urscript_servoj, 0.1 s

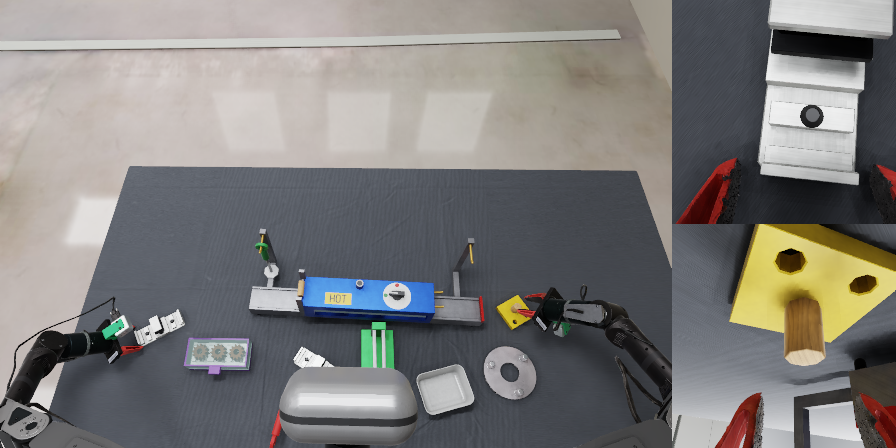R joints 17 106 -94 -153 41 -58, 446 -490 78, 37 44 -82, -77 64 -1, 42. L joints -7 108 -122 -52 53 99, 381 594 25, 31 -47 -83, -84 -54 -1, 57. Camera 62 -3 1261, 48 2 -88, -1 -100 -2
servoj([0.3022, 1.8417, -1.6484, -2.6724, 0.7217, -1.0096]) # right
rq_move(137) # right
servoj([-0.1247, 1.8885, -2.1338, -0.9072, 0.9279, 1.7226]) # left
rq_move(95) # left

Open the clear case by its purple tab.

rq_move(135) # right
servoj([-0.1573, 1.8603, -2.1116, -0.8866, 0.9573, 1.7027]) # left
rq_move(91) # left
